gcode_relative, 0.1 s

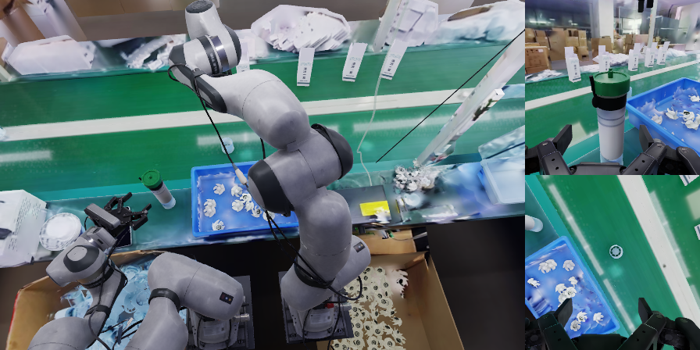R 603 79 384, 3 -2 -100, 88 -48 4, 89. L 354 411 181, 79 -56 -25, -58 -81 -1, 89. Camera -140 -3 1189, 48 -3 -88, -10 -100 -2

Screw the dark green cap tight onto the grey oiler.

T1 G91 G1 X0.0 Y0.0 Z0.0 A0.0 B0.0 C0.0 S89.2
